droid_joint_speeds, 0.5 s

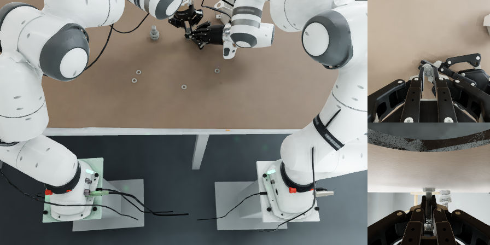R joints -1 25 25 -123 113 141 28, 557 -32 25, 33 85 -41, -93 36 -1, 10. L joints -30 24 -12 -102 4 138 -44, 555 -30 69, 13 -17 -98, 6 -98 18, 18. Camera -219 6 985, 37 -2 -93, 0 -100 2

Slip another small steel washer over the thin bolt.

[0.00, 0.00, 0.00, 0.00, 0.00, 0.00, 0.00, 1.00, 0.00, 0.00, 0.00, 0.00, 0.00, 0.00, 0.00, 0.99]
